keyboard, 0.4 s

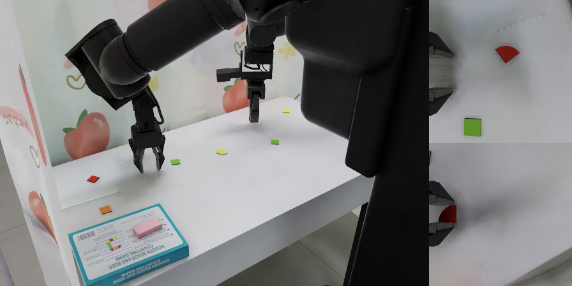R 131 628 1215, 0 100 0, -1 0 100, 23. L -183 647 950, 0 100 0, 97 0 26, 39. Camera 674, 0 52 86, 100 0 0

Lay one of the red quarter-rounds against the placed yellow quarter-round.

R> a26 f1 s47 q13 x4 L> x1
